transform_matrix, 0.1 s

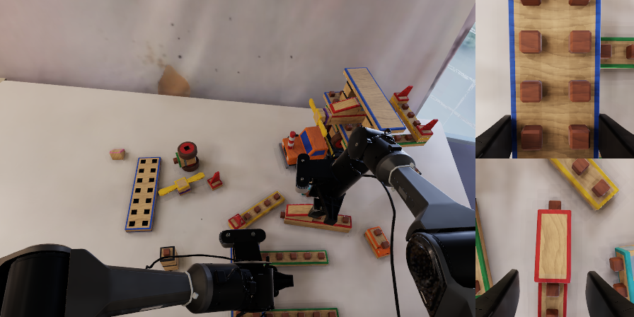R 386 -162 91, -1 26 -97, 100 -2 -2, 49. L 200 -27 68, 31 5 -95, 16 -99 0, 63. Camera 2 -36 733, 60 8 -79, 13 -99 0
right matrix: 0.024 1.000 -0.015 0.386 0.966 -0.019 0.258 -0.162 0.258 -0.020 -0.966 0.091; gripper: 0.049
left matrix: 0.939 0.160 0.305 0.200 0.151 -0.987 0.053 -0.027 0.310 -0.004 -0.951 0.068; gripper: 0.063

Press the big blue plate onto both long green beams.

right matrix: 0.023 1.000 -0.015 0.386 0.966 -0.018 0.258 -0.162 0.257 -0.020 -0.966 0.091; gripper: 0.050
left matrix: 0.940 0.160 0.300 0.201 0.150 -0.987 0.057 -0.025 0.306 -0.009 -0.952 0.061; gripper: 0.022
